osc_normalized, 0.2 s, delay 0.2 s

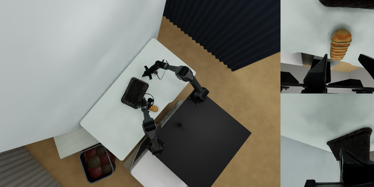R 513 -129 79, 29 63 -72, -90 44 3, 0. L 266 60 71, -31 -12 -94, 35 -94 0, 90. Camera 305 151 1414, 9 -9 -99, -75 -66 0

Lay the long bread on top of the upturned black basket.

[0.000, 0.000, 0.000, 0.000, 0.000, 0.000, 1.00, -0.036, -0.011, -0.089, -0.002, 0.003, -0.006, -0.72]
